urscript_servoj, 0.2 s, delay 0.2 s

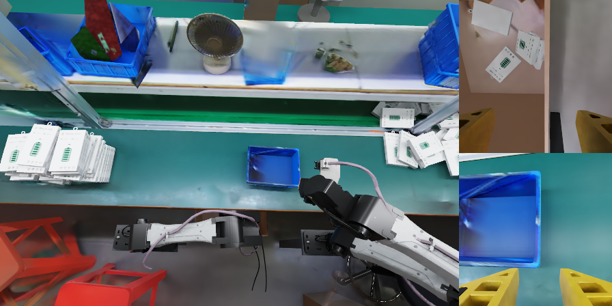R joints 55 44 38 -57 28 51, 168 -206 140, 61 6 -79, -3 -99 -10, 29. L joints -85 167 65 18 -4 6, 39 0 -313, 8 -11 -99, -100 2 -8, 59. Camera -15 51 823, 37 -1 -93, 2 -100 2
servoj([0.9512, 0.7743, 0.6675, -0.9916, 0.4920, 0.8962]) # right
rq_move(176) # right
servoj([-1.4873, 2.9124, 1.1363, 0.3153, -0.0632, 0.1035]) # left
rq_move(94) # left

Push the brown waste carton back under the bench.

servoj([0.9681, 0.7704, 0.6980, -1.0135, 0.5221, 0.9266]) # right
rq_move(174) # right
servoj([-1.5032, 2.9046, 1.1151, 0.3005, -0.0689, 0.0706]) # left
rq_move(92) # left
